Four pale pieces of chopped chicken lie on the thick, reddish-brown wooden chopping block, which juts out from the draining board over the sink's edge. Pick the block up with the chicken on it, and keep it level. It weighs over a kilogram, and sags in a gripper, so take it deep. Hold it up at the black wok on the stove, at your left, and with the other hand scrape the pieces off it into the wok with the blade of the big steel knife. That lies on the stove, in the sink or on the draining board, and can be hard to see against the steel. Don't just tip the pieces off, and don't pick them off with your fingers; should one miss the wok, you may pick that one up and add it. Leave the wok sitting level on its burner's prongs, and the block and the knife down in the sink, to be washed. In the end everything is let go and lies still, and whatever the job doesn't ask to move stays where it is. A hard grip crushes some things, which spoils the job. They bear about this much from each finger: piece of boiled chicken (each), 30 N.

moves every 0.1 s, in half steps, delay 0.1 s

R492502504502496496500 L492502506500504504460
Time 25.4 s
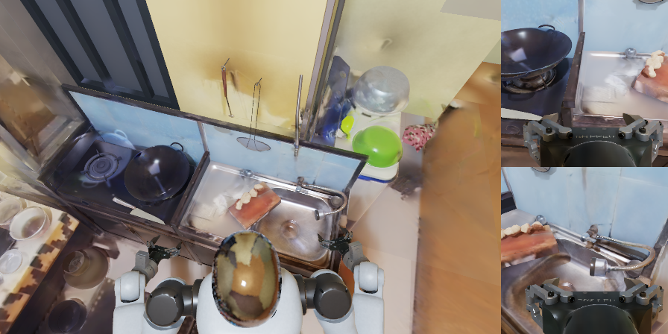C558 R581805362478558579596498528102e578765216 L410807354520558579597499476102e413757207

R486504507504492492500 L483504509500508506460
R469508512509486487500 L467508520497516512460e420480527
R459512516513482481500e532476496 L454512525497522516464e395472540
R441516520518474475500e542476501 L438518534495530522476
R429522522520468469500 L426524538494534526487
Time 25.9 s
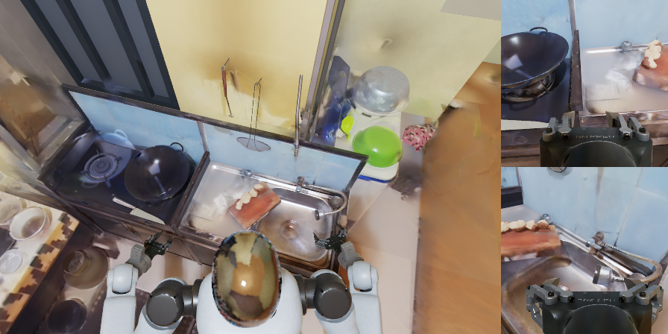C558 R575806366477553581591483538102e582764216 L405808358525562575592508463046e398753214

R420524525522464467500 L411522547496538530500
R418522527524464465500 L409526549494540530500
R418522529524464465500 L405524552494542530500e395446606
R418522529522464465500 L405524550494540532500
R420522531524464463500 L403528548492540532500
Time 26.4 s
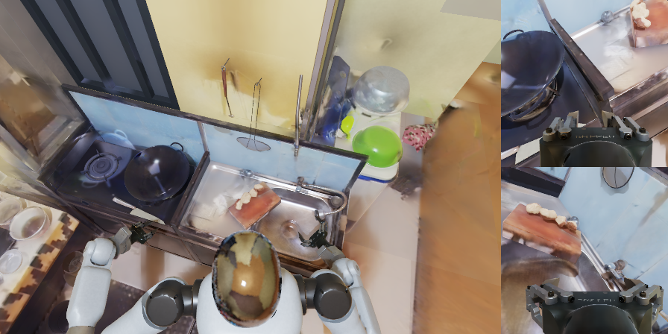C558 R557811373467545583564446555102e592764223 L385813370534572561567527431038e371743237

R418520531524462465500 L407526548492540530500
R418522529524462465500 L401526550494540532500
R422520531524464463500 L403526546494540532500
R420522529524464465500 L403524546492540532500
R420520531524464465500 L401524548492540532500
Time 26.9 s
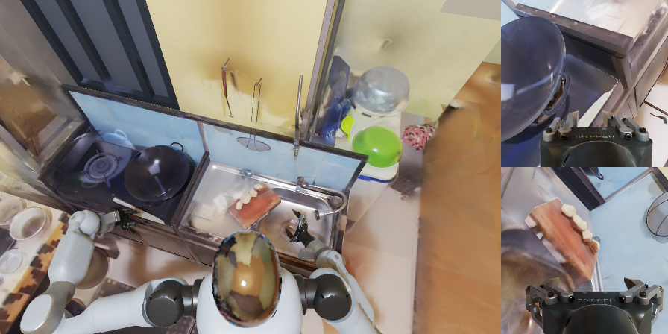C558 R537816381455540580523419554102e602771238 L365819383533583544527536411038e357725266

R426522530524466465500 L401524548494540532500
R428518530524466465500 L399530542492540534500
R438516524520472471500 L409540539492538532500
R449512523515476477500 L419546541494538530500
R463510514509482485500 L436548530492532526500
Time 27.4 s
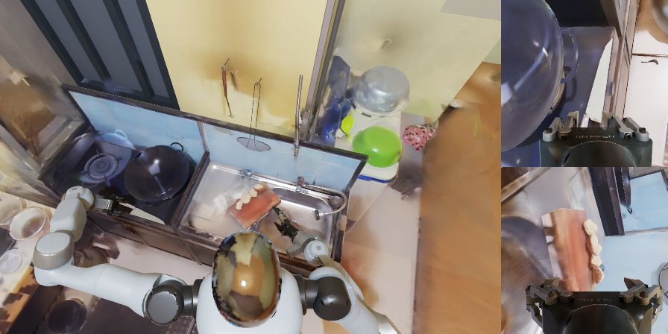C558 R520821387445539574484409537102e606778254 L345826396524593529482534408038e358707302

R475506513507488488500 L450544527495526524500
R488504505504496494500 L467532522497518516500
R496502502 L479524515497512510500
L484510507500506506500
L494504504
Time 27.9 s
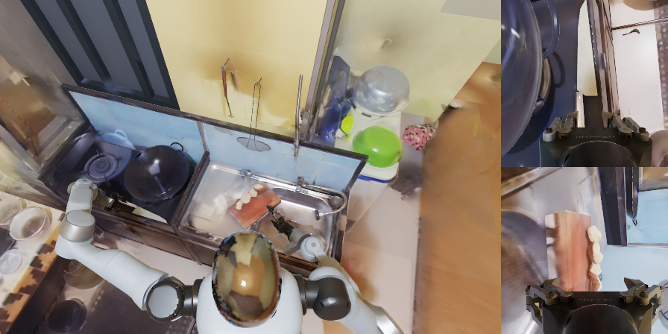C558 R516822389443540572475408531102e606780260 L336834401515596523461527412038e365710320

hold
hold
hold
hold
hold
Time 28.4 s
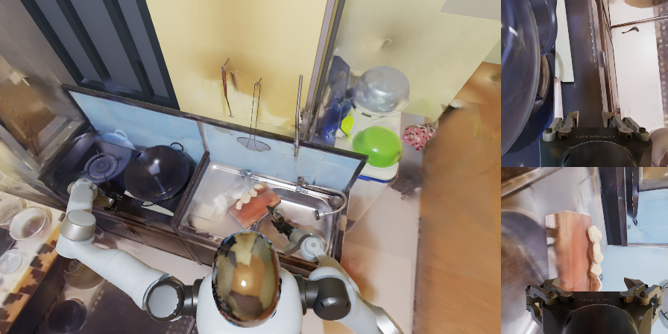C558 R516822389443540572475408531102e606780259 L336835402514596523460527412038e365710320

L504502504504500498490
L506506506510500497490
L510514507518498493493
L513522509523498487500
L521526515531500484500
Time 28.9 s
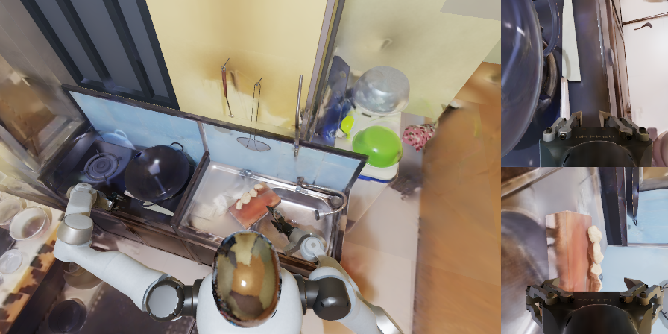C558 R516822389443540572475408532102e606780259 L337836404518593533462537415029e364712318

L521528521535500484500
L522526527533498486500
L528522542529498488500
L522514541521498491500e518526533
L516510533514500493500e520520537
